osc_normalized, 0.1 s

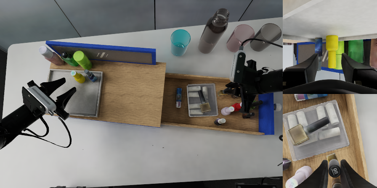R 350 -251 101, 11 41 -91, 96 -28 -1, 16. L 371 275 168, 67 -61 -42, 68 74 0, 42. Camera 196 -1 780, 22 6 -97, -4 -100 -7

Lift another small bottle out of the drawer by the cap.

[-0.029, 0.055, 0.072, 0.010, -0.012, 0.026, 0.82, -0.091, -0.092, 0.023, 0.058, -0.017, 0.004, 0.14]
